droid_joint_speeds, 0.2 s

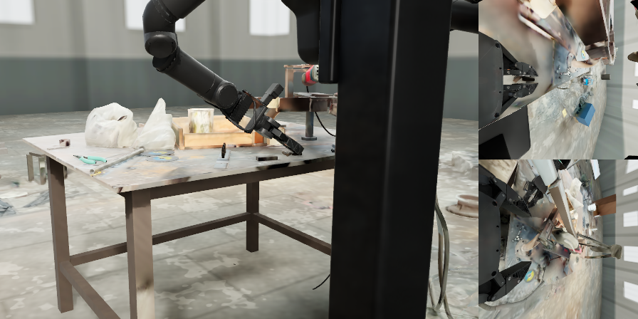R joints 61 -8 -46 -161 -29 42 30, 274 -320 243, 79 24 -56, 30 -95 1, 108. L joints 127 145 79 -93 36 5 -19, 296 -94 20, -5 -82 -57, -100 7 0, 19. Camera -980 663 277, 90 -39 -19, -40 -92 0

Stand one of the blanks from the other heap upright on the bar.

[0.00, 0.00, 0.00, 0.00, 0.00, 0.00, 0.00, 0.00, 0.00, -0.03, 0.00, 0.02, -0.01, -0.04, -0.02, 0.83]
